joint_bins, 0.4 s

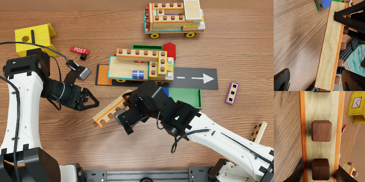R joints 50 82 53 -14 -4 -81, 255 63 170, 43 60 -67, 56 40 73, 31. L joints 11 89 77 -91 40 40, 238 181 213, -5 -67 -74, -41 -66 63, 65. Camera 18 44 908, 34 -2 -94, -3 -100 1

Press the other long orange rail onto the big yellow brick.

108 159 192 57 126 148 48 127 126 127 128 128 127 177
